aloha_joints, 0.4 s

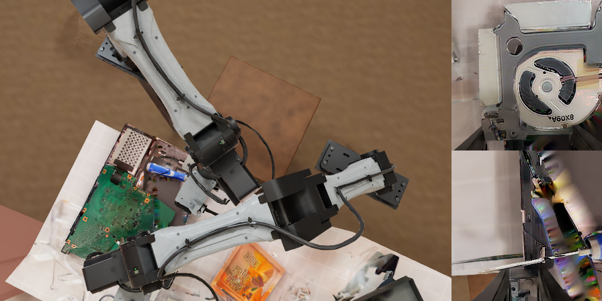R joints 65 107 73 -52 12 63, 183 -8 48, 22 -2 -97, 1 -100 3, 22. L joints -43 141 123 -62 -12 -44, 404 -18 32, 27 3 -96, 3 -100 -3, 59. Camera 224 59 791, -15 -8 -99, -46 89 0
[-0.746, 2.458, 2.152, -1.087, -0.207, -0.761, 0.60, 1.126, 1.861, 1.282, -0.916, 0.213, 1.105, 0.23]

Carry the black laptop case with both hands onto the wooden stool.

[-0.743, 2.402, 2.161, -1.084, -0.223, -0.732, 0.18, 1.129, 1.838, 1.313, -0.947, 0.256, 1.096, 0.00]
